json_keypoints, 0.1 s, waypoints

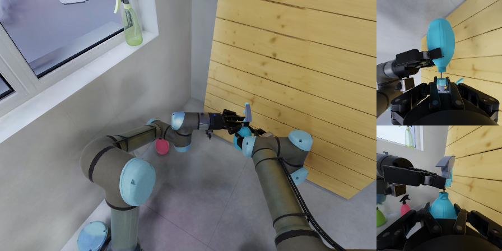R 528 -230 338, 77 60 -23, 62 -78 4, 71. L 525 -225 412, 30 -95 -13, 95 31 -4, 28. Camera -114 -92 1083, 64 12 -76, 18 -98 0
{"right": {"points": [435.8, -301.3, 366.3, 500.0, -194.3, 336.6, 556.1, -265.3, 340.1]}, "left": {"points": [488.9, -111.2, 427.8, 547.3, -217.3, 410.8, 501.9, -231.9, 412.8]}}

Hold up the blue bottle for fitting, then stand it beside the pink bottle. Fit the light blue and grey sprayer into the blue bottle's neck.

{"right": {"points": [435.6, -301.0, 366.4, 512.3, -209.8, 337.5, 543.8, -249.9, 339.6]}, "left": {"points": [491.1, -109.7, 418.8, 535.9, -220.4, 403.2, 516.9, -226.5, 404.7]}}
